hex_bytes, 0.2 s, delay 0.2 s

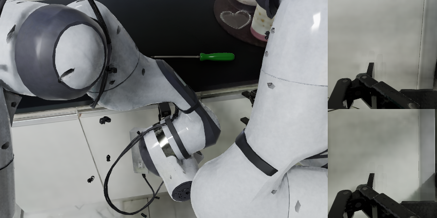R 239 803 617, -44 39 81, -6 -91 40, 88. L -15 802 583, -17 41 90, -5 -91 40, 88. Camera 1096, -1 80 60, 100 1 0

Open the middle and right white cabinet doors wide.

8177AE76A81C8487B10008217A074B7EE7C485D000
